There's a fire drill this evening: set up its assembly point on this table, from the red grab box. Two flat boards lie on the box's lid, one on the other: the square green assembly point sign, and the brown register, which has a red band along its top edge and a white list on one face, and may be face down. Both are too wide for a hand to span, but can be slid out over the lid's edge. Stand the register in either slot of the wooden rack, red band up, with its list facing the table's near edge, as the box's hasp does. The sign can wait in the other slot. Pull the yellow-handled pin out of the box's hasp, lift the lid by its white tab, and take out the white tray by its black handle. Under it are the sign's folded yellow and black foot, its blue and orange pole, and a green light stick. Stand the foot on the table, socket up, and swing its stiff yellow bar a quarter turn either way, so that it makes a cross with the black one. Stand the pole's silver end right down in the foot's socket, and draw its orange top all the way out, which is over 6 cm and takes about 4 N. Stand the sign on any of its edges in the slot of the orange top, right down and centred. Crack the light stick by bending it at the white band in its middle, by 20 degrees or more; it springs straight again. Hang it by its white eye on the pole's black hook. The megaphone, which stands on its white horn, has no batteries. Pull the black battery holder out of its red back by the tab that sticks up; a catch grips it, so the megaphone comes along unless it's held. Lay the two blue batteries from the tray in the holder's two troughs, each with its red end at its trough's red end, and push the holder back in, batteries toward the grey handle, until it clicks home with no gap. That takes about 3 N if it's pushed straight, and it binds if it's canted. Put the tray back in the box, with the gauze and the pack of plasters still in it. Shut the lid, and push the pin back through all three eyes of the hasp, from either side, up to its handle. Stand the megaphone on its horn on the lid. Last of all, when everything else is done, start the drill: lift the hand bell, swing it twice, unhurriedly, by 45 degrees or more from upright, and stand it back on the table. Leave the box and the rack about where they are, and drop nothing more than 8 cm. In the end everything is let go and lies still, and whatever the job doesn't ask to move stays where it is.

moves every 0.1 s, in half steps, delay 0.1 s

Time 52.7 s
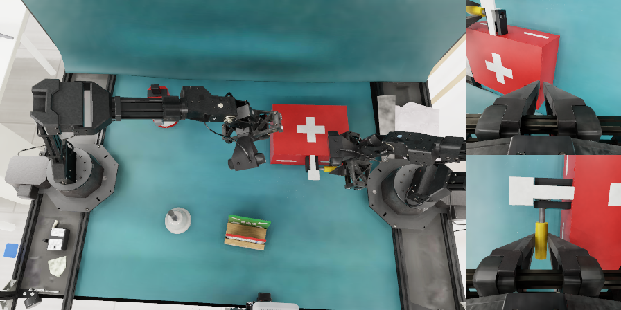C570 R570729326460592497499502600015 L526712343547588508412547490000

R465492519502496504490 L528526504495492488500
R463492519502496504490 L514518503497496492500
R467490516502496504490 L504510504
R473492514 L502504504
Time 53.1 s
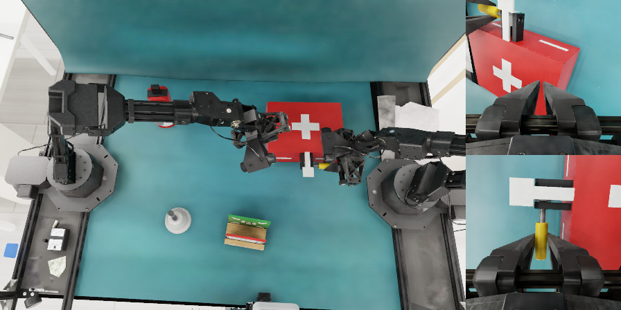C570 R566729328460592497498502600015 L530717344550586508415551487000

R482492507502496504490 L502498502
R488492503 L502496502
R490492503 L502494500
R490492503 L502494502
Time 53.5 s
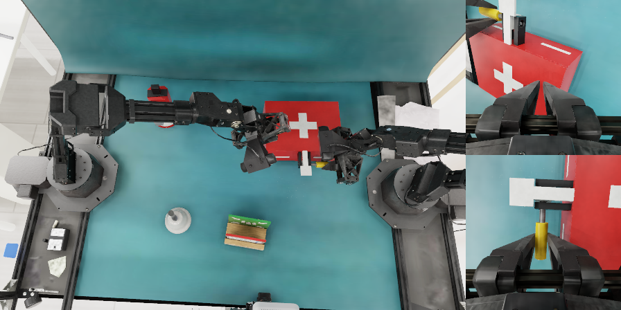C570 R565729329460591496497503600015 L530717344550586508415551487000

R488490503
R490492503 L500494502
R490492503 L500494502
R490492503
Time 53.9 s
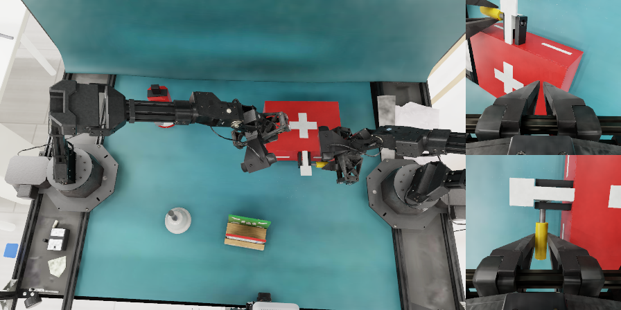C570 R565729329460591496497503600015 L530717344551586508415551486000

R490492501 L500494500
R492494503 L502496498
R492494503 L502494498
R494494500 L502496498
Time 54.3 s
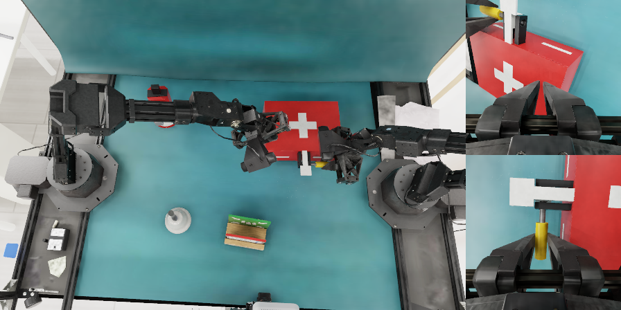C570 R565729329459591497496502600015 L530717344551586508415551486000

R496494500 L500496498
R496496500 L502496498
R496496500 L502494498
L502496498
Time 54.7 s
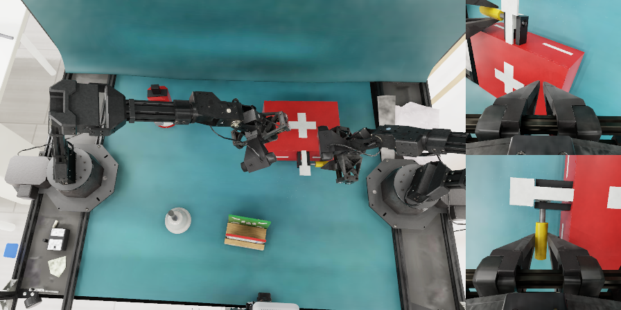C570 R565728329459591497496502600015 L530717344551586508415551486000

L500496500
L502496498
hold
hold
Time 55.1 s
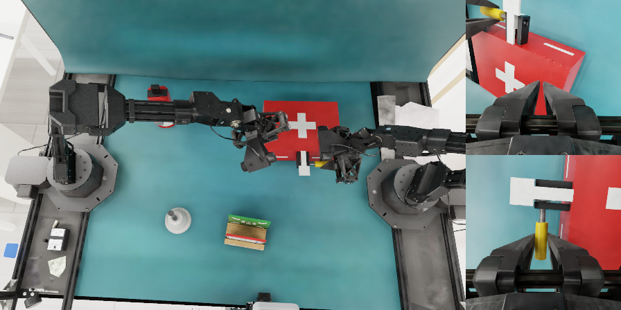C570 R564728329458591497496502600015 L530717344551586508415551486000

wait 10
R502498500502504500490 L502518500504504500500
R502494500502510502490 L506532502508508497500
R504496500502510502490 L502538502506506498500
R504498500502508502490 L498544498
R504502500 L494542498502502506500
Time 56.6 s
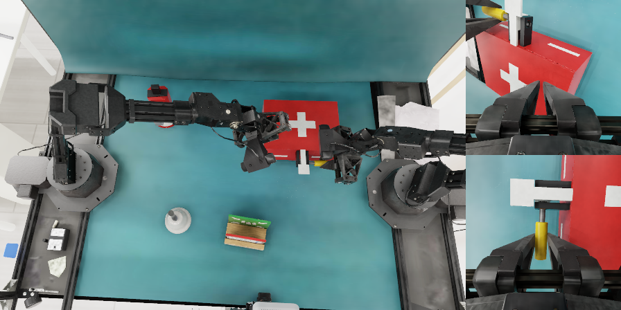C570 R564727329457590500501501600015 L532717345555583510418556489000

R502500502 L492540497501502508500
R504504502 L492536497498502506500
R504506500498502498490 L492534495498500506500
R504506500 L492532497498500506500
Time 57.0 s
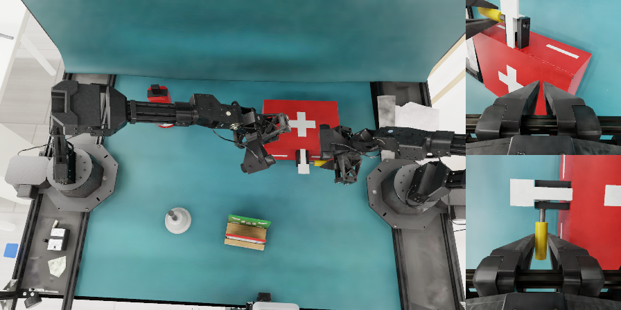C570 R564726329457590500502500600015 L532718345555583510418556490000

R504506502 L492532497498500506500
R504506500 L492530497498502506500
R506506500 L494522498
R504506500 L498514498
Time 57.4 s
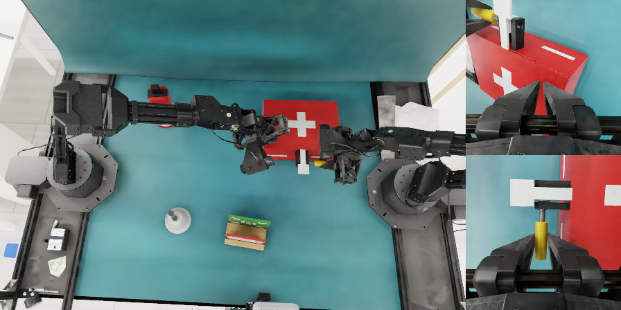C570 R564727329457590500502501600015 L531721344553584509416554490000

R504506500 L498508500
R504504502 L498508500
L498506498
L498504500
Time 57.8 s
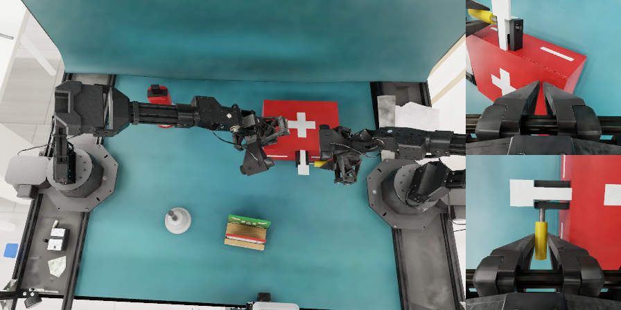C570 R564727329458591500502501600015 L531722344553584509416554490000

L498504502
L498502500
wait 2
R502506500 L498504502
R506512500500502498490 L500506500
R504508500 L500506502
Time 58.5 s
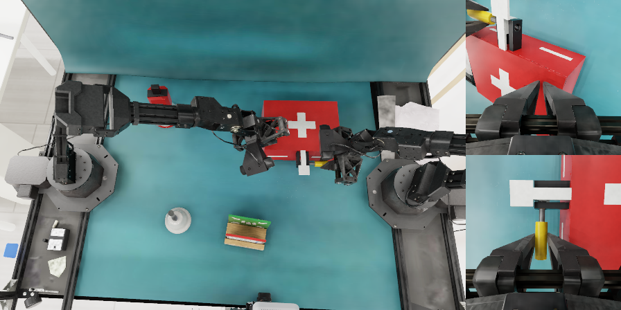C570 R564728329457590500502501600015 L531722344553584509416554490000

R502506500 L500506500
R514504497 L498506500
R526502496 L498508500
R534502498 L500506500
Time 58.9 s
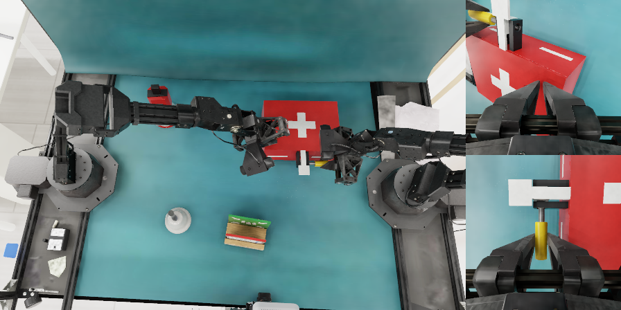C570 R566728329457590501503501600015 L531722344553584509416554490000

R536504497 L500506500
R534504496 L498506500
R534504496 L498504500
R534504496 L498504500
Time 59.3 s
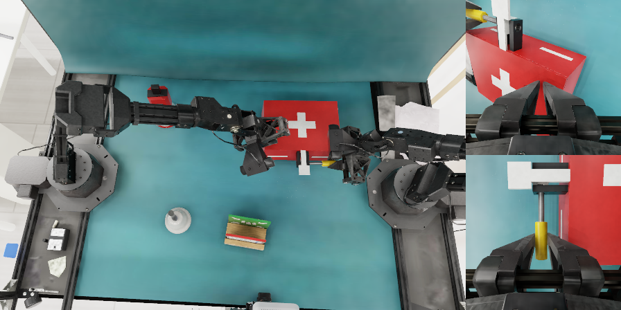C570 R571727329457590501503500600015 L531722344553584509416554490000

R534504496 L498506500
R528506492 L498504502
R523508488
R513508489 L498506500
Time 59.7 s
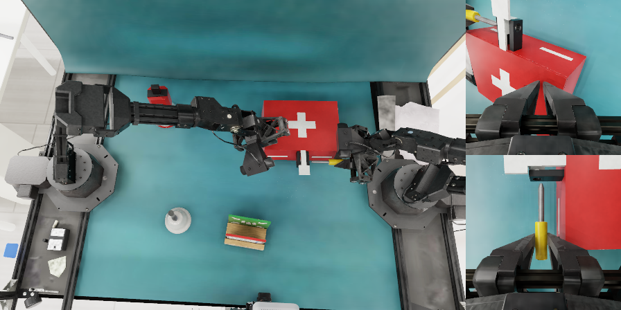C570 R575727330457590502504500600015 L531722344553584509416554490000

R506506494 L498504500
R503508492 L498506500
R504506494
R504506494 L498504500
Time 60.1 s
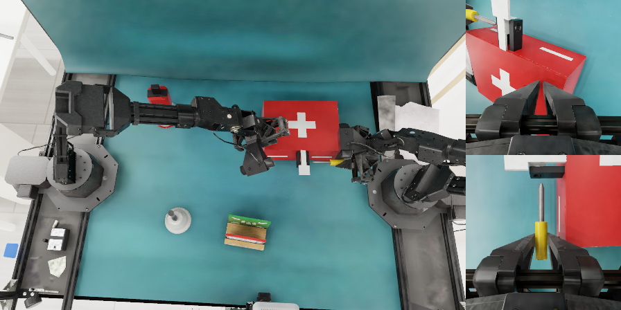C570 R575727330457590502504500600015 L531722344553584509416554490000

R502506494
R501506492
R501504492
R502504494
R500502496
hold
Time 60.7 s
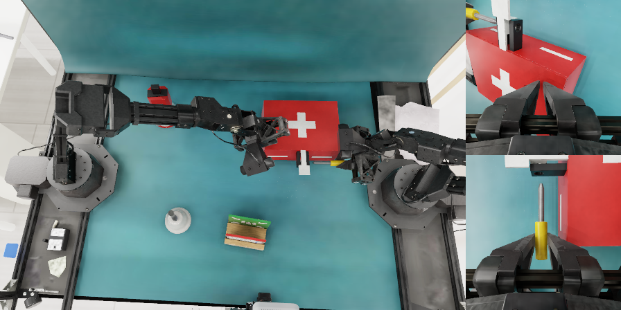C570 R576728329458591501504501600015 L531722344553584509416554490000

L498504500
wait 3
L498504500
hold
L498504500
hold
R499504482502500502490 L500460502502500500500
R497508462 L500414502504500496500
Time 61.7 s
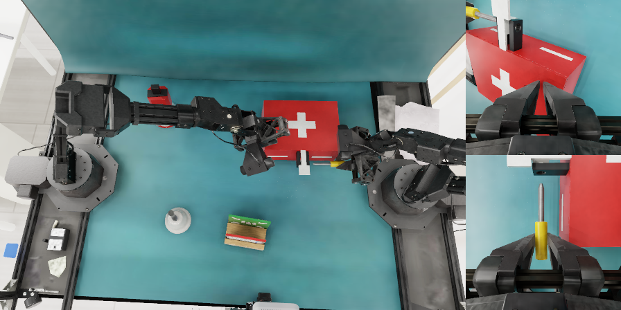C570 R575728328458591501504501600015 L531722344553585509416553490000

R486522437502498498490 L451402519507504508540
R478536421502496494490 L410394534511506513540
R449538433508492493490 L373404553512506521529
R425536457512492497490 L356424568512504525509
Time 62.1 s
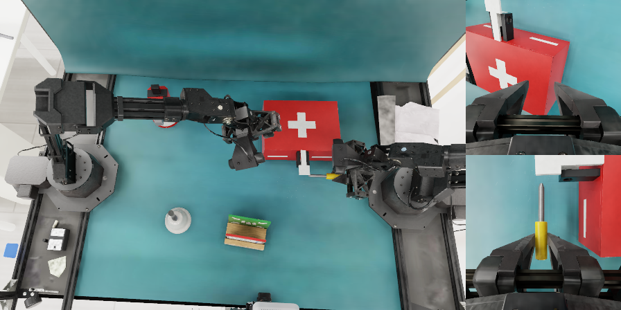C570 R571732317461592501505501600015 L517711347542590510409542497039

R426534479512494499490 L352434567512504525500
R441538488510494501490 L352438563510502525500
R472540494506494500490 L352440561508500524500
R494542496504494500490 L350444561506498524500
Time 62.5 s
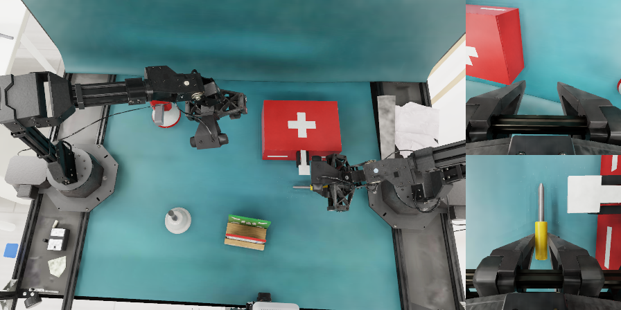C570 R561740314463593506504495600015 L491703358525596514403525502039

R502532498 L348446561504496524500
R506524498 L348450559502494524500
R508512499 L350450557500490524500
R506504500 L351452555498486522500
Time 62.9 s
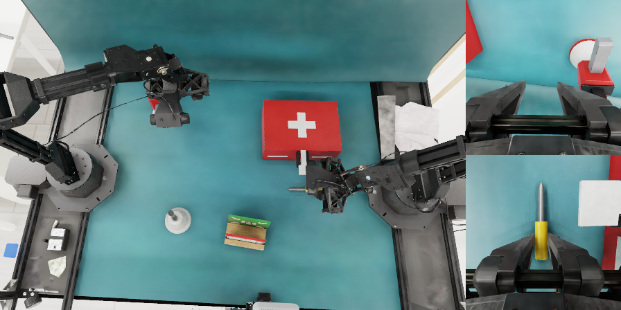C570 R560744314462592507503494600015 L464696368509598515400509501039

R506500502500498500490 L381480547497486518500
R504498502 L411510540497488512500
R504498502 L454530525499494508500
R506498502 L481534515498498504500
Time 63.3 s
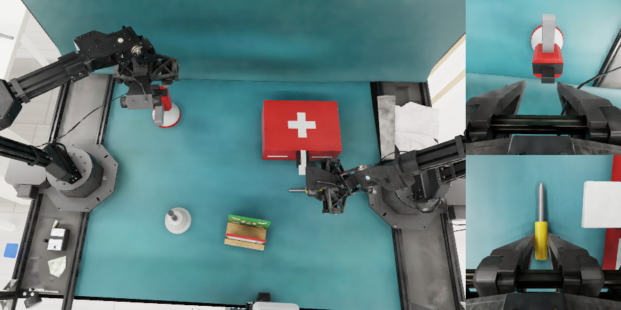C570 R560744314462592506502494600015 L447696374499599513400500494039

R504498502 L497520508
R504498504 L498510506
R504498504 L499500508
R504498502 L498500506
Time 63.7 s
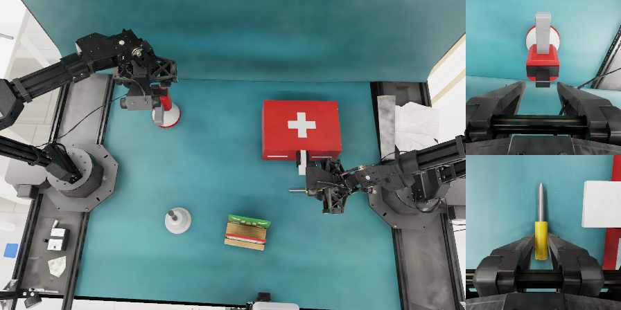C570 R560743314462592506502494600015 L447699375498599512400499495039

R504500502 L498500504
R504502500
L500498504
hold
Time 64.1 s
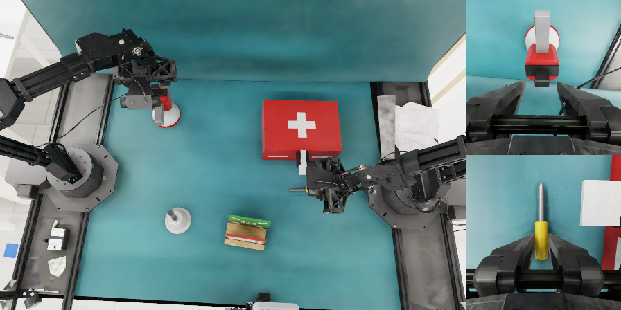C570 R560743314462592506502494600015 L447699375498599512400499494039

hold
hold
hold
hold
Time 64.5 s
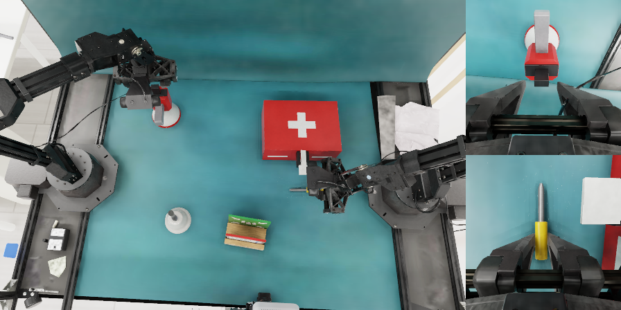C570 R561743314462592506502494600015 L447699375498599512400499494039

hold
hold
R500500500500500502514
R500500500500500502513
R500500500500498502510
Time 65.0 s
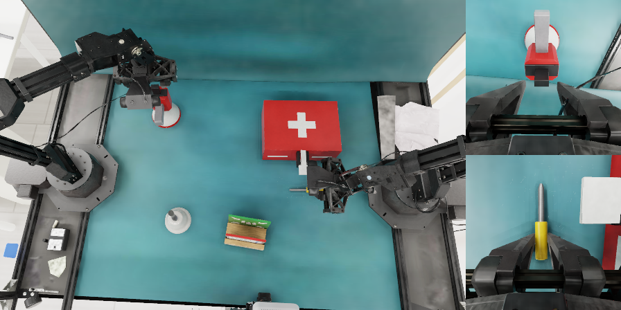C570 R561743314462592506503494600026 L447699375498599512400499494039

hold
hold
hold
R496474500
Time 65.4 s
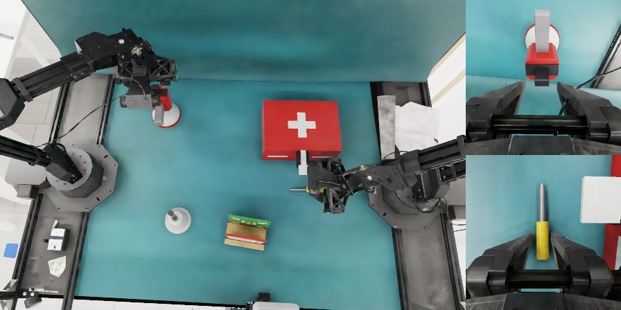C570 R561743314461592506502494600026 L447699375498599512400499494039

R494448500
R528422496502504506500
R562404492507504510500
R561414480532492494500
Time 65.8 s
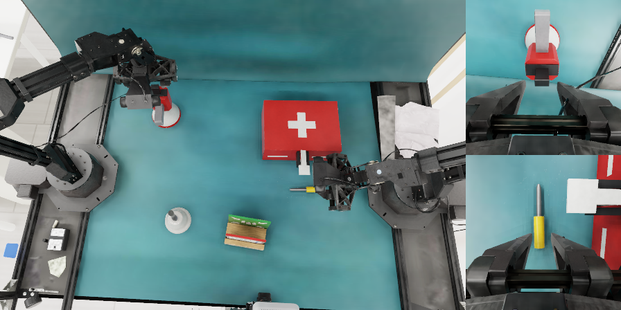C570 R565731314459591509503491600026 L447699375498599512400499494039

R544430473552486474500
R508446475570482469500
R481456481576486473500
R465470486581492482500
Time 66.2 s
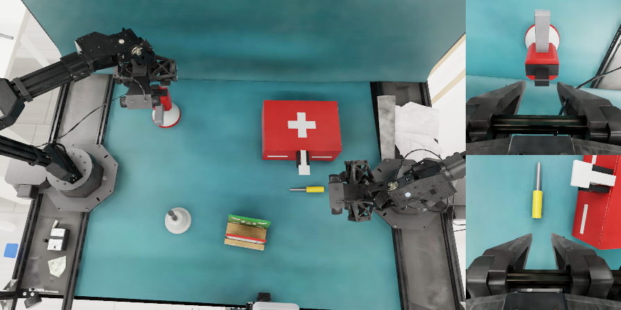C570 R571723311473588539491458590026 L447699375498599512400499494039

R459476487584494490500
R451484485584496500500
R445488484585498506500
R427496485581506516500
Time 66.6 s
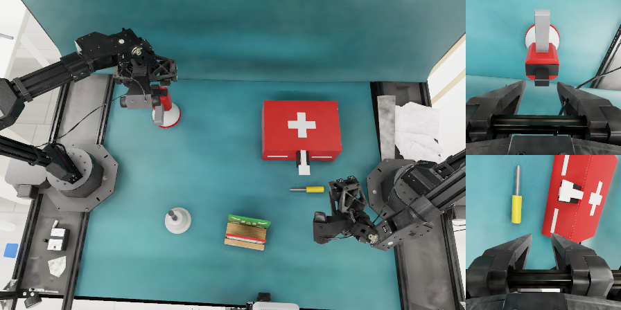C570 R565721309476559577486419558026 L447699375498599512400499494039

R413504486578510523500
R420510510552512520500
R438510534527512516500
R465502541509508511500
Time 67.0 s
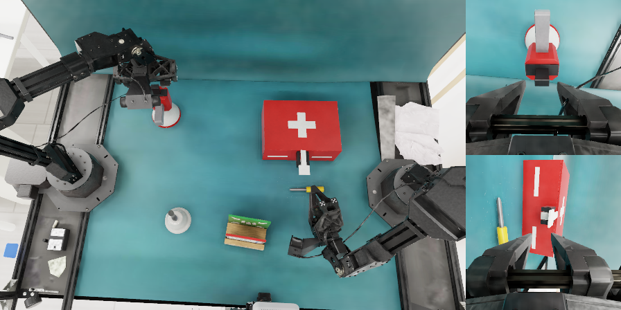C570 R552724311478528593496404528026 L447699375498599512400499494039

R484494535505504508500
R493492517502500506500
R498492506
R498492504
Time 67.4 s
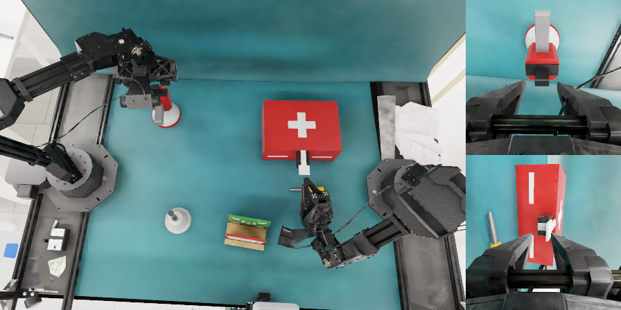C570 R550724314479526594498404527026 L447699375498599512400499494039

R500492502
R500492502
R500492502
R498492502
R500494500
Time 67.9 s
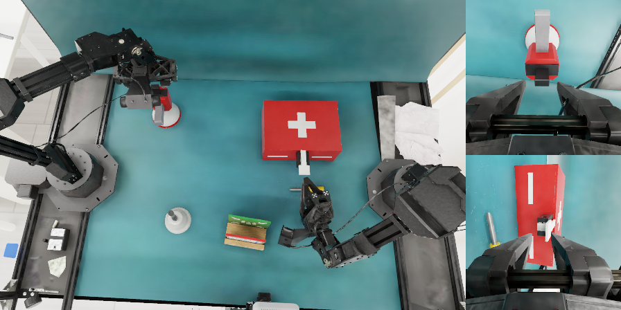C570 R550724315478526594499403526026 L447699375498599512400499494039

R500496500
R500496500
hold
hold
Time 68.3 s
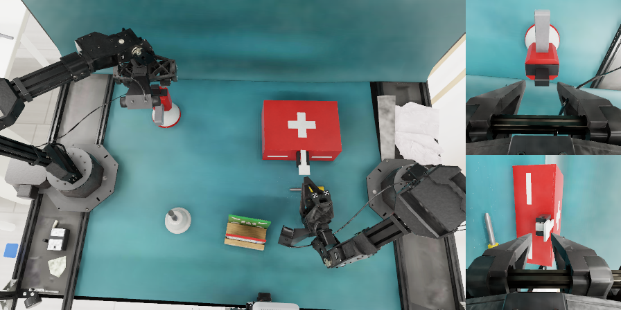C570 R550723315478525594500403526026 L447699375498599512400499494039

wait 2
R502498526
R502498552
R502500556498502500500
R501502544
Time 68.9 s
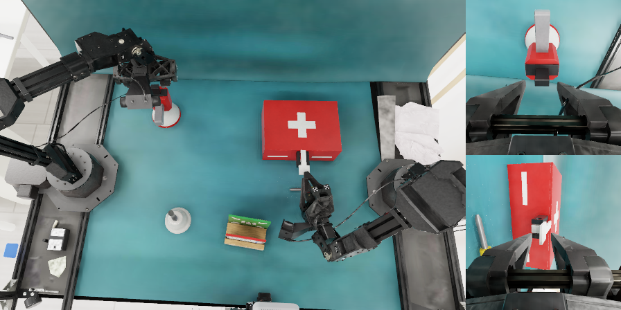C570 R551722321479525595501403526026 L447699375498599512400499494039

R499502520
R500502506
R502478504492500501500
R502456506482504499500
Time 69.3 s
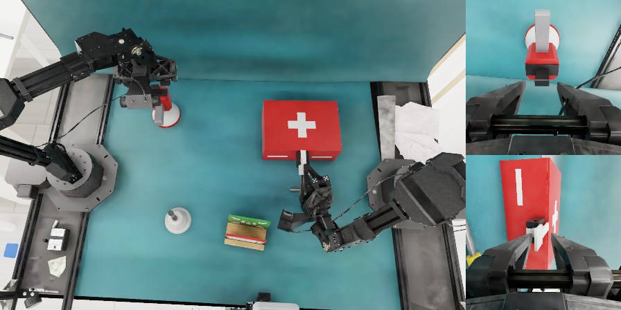C570 R551721324479526594501404527026 L447699375498599512400499494039

R499418514470506498500
R498394522462506499500
R496384534458508501500
R495386542456508503500
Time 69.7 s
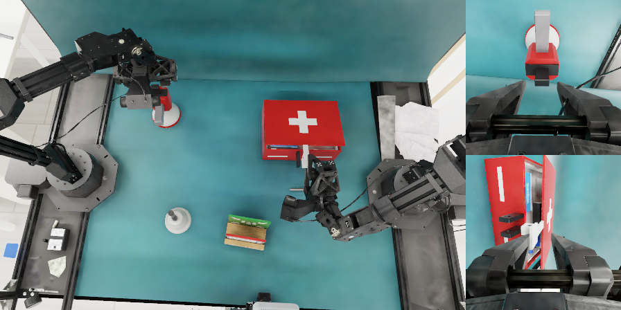C570 R551705328483545587500411546027 L447699375498599512400499494039

R494390557456506503500
R493394567456506501500
R492400579458506501500
R488404585458504503500
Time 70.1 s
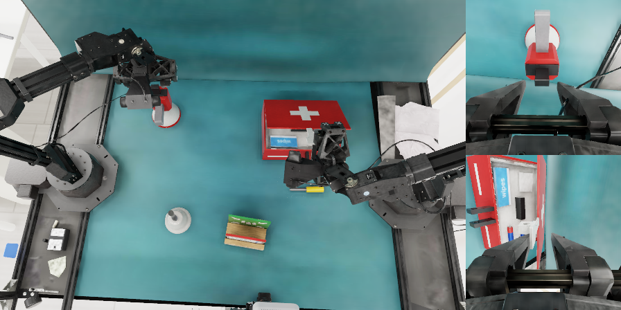C570 R552687339488567573500427568027 L447699375498599512400499494039

R485420595458504501500
R483432603458504501500
R484444611458504499500
R484452617460504499500
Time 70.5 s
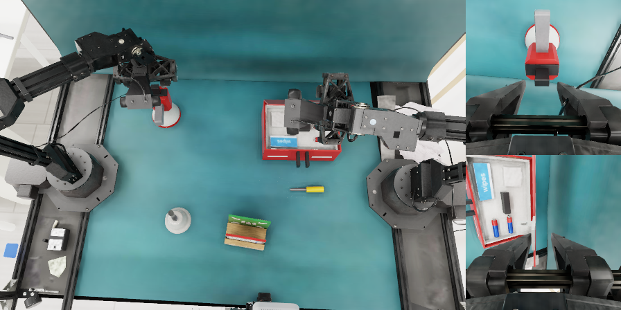C570 R553675359494586550500450587027 L447699375498599512400499494039

R485464621460504501500
R485474625462502501500
R485488629474502502500
R485498629484500503500
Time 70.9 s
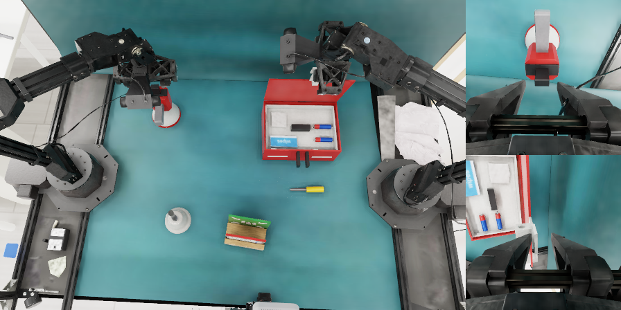C570 R553671378497595532502468595027 L447699375498599512400499494039

R486508617494498504500
R485516605500496506500
R487514575502496504500
R488510551502496504500
